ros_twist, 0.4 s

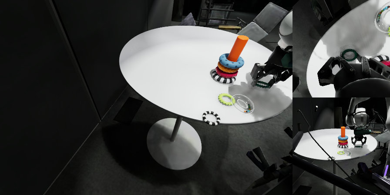R 471 -110 18, 0 0 -100, 54 84 0, 61. Camera 265 536 423, 62 -29 -73, -42 -91 1

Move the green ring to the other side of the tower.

twist: {linear: {x: 0.000, y: 0.001, z: -0.010}, angular: {x: 0.00, y: 0.00, z: 0.00}}
gripper: {position: 0.040}
